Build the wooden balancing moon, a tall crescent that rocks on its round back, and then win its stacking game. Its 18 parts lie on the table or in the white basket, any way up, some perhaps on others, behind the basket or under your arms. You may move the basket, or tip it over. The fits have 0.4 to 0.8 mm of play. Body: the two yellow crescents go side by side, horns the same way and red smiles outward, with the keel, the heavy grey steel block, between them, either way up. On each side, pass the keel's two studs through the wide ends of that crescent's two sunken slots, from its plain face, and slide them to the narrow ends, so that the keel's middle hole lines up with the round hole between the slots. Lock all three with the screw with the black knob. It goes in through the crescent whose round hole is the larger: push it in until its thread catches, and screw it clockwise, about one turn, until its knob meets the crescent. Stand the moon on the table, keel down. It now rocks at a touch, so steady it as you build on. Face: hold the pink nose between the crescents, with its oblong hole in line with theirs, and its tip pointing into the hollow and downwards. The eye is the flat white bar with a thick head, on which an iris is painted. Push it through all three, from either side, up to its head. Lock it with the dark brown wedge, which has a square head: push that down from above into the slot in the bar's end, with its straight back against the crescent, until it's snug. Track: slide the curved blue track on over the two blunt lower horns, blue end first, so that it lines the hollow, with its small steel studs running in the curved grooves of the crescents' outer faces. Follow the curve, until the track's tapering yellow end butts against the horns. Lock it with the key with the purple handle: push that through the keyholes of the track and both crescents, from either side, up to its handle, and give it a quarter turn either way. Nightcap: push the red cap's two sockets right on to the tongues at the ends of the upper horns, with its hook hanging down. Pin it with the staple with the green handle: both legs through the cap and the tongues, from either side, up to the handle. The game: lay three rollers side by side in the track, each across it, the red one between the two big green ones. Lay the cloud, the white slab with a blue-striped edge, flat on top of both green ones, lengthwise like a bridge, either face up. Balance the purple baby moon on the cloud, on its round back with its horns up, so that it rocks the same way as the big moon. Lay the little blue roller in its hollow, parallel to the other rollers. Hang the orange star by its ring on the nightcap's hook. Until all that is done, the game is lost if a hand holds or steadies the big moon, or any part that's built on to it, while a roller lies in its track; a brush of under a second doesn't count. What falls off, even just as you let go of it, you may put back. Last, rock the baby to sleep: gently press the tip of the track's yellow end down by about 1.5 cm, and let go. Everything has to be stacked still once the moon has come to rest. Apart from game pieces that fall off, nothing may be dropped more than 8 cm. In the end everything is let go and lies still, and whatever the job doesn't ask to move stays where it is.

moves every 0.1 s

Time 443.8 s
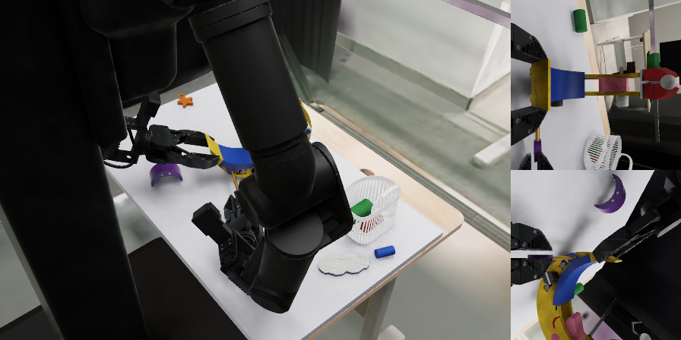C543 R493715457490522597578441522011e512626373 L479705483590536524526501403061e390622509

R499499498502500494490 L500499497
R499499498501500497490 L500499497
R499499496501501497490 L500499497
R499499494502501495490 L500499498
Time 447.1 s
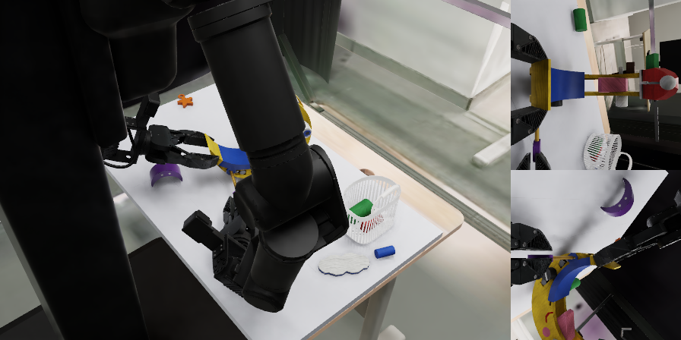C543 R492715457493520598569431519011e510626372 L479705483590536524525500403061e390622509

R499499504
R499499504
R499499504
R499499504
R499499504
R499499505
R499499505
R499499504
R499499504
R499499504
R499499505
R499499505
R499499504499500505490
R499499505498500511490
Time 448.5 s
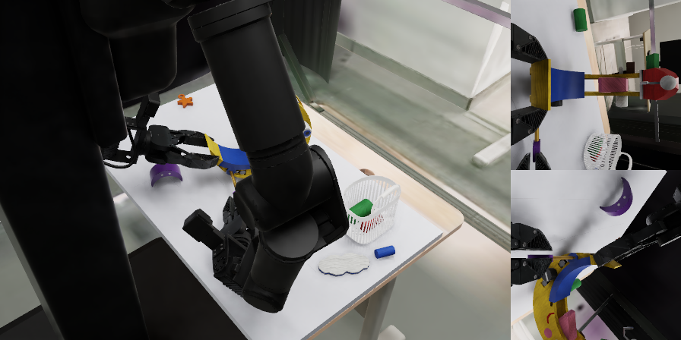C543 R492715457492521598573434519011e511626372 L479705483590536524525500403061e390622509

R500499504499499507490
R499499505
R499499505
R499499505
R499499505
R499499505
R499499505
R499499504
R499499504
R499499505
R499499505
R499499505
R499499505
R498499504501500496490
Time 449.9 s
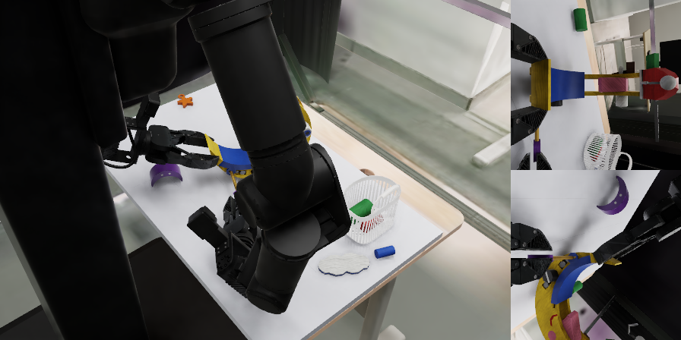C543 R492715457491521597575436520011e511626373 L479705483590536524526500403061e390622509

R498499504502500492490
R498499504503500490490
R498500504503500490490
R498499504502500494490
